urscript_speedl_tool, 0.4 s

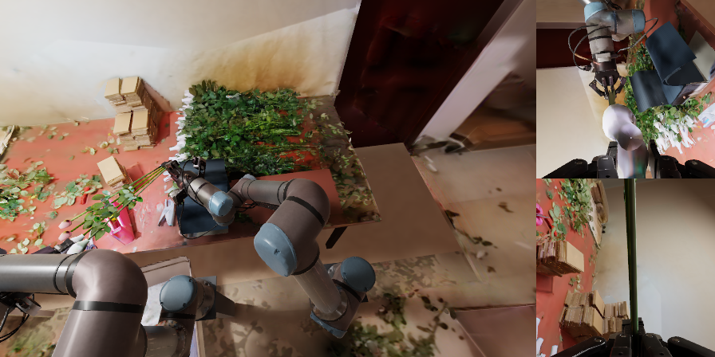R -409 749 527, -79 9 60, 2 -99 17, 7. L -614 713 207, 47 24 85, -21 97 -16, 33. Camera 1103, -2 85 53, 100 2 0

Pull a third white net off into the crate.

speedl(in_tool([0.003, 0.000, 0.000, 0.00, 0.00, 0.00]), a=5) # right
rq_move(254) # right
speedl(in_tool([-0.023, 0.007, -0.076, -0.01, 0.00, 0.49]), a=5) # left
rq_move(255) # left
